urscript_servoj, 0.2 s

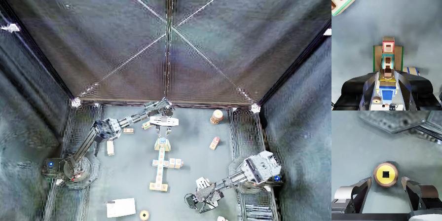R joints 24 10 34 -2 73 -2, -87 -263 33, 22 -43 -88, -89 -46 0, 60. L joints 31 39 -38 -18 100 -60, 182 13 131, -35 4 -93, -4 -100 -3, 25. Camera -220 6 1246, 44 0 -90, 3 -100 2
servoj([0.4115, 0.1765, 0.5920, -0.0359, 1.2822, -0.0362]) # right
rq_move(6) # right
servoj([0.5332, 0.6883, -0.6696, -0.3086, 1.7520, -1.0540]) # left
rq_move(150) # left

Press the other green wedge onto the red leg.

servoj([0.4105, 0.1880, 0.6237, -0.0384, 1.2525, -0.0353]) # right
rq_move(2) # right
servoj([0.5229, 0.6560, -0.6143, -0.3045, 1.7043, -1.0401]) # left
